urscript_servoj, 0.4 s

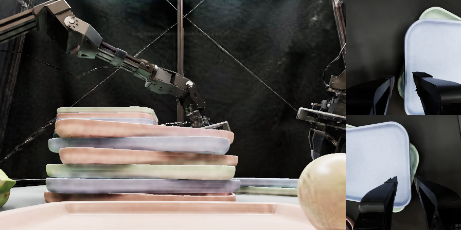R joints -46 -27 64 -14 27 74, 195 -309 65, 37 22 -90, -27 -90 -33, 24. L joints 28 45 -32 -5 62 -46, 268 -75 47, 5 -29 -96, -24 -93 27, 24. Camera -310 15 36, 97 1 26, 0 -100 1
servoj([-0.8009, -0.4642, 1.1195, -0.2473, 0.4785, 1.2897]) # right
rq_move(137) # right
servoj([0.4852, 0.7778, -0.5522, -0.0828, 1.0854, -0.7967]) # left
rq_move(140) # left

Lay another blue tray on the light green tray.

servoj([-0.7890, -0.4501, 1.1215, -0.2483, 0.4829, 1.2902]) # right
servoj([0.4899, 0.7560, -0.5440, -0.0817, 1.0774, -0.8031]) # left
rq_move(137) # left
